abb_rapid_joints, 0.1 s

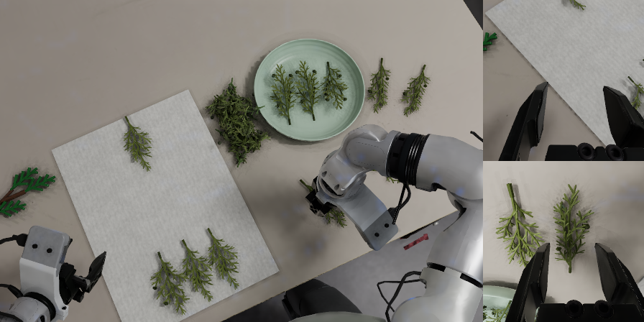R joints -79 -61 93 -3 -35 -57 45, 229 -151 31, -2 0 -100, -35 94 0, 42. L joints -81 103 -114 -7 -78 0 -30, 283 229 88, 55 -49 -67, -66 -75 1, 51. Camera 89 54 926, 27 -11 -96, -36 -93 0
T_ROB_R: MoveAbsJ [-79.4,-61.3,93.2,-3.1,-35.5,-56.7,45.3], vmax, fine, tool0;
T_ROB_R: g_MoveTo 41.6;
T_ROB_L: MoveAbsJ [-80.9,102.8,-114.2,-7.2,-78.2,-0.1,-29.5], vmax, fine, tool0;
T_ROB_L: g_MoveTo 51.3;

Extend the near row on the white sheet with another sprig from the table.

T_ROB_R: MoveAbsJ [-77.2,-59.7,93.2,-2.1,-38.7,-55.0,43.8], vmax, fine, tool0;
T_ROB_R: g_MoveTo 40.8;
T_ROB_L: g_MoveTo 52.2;
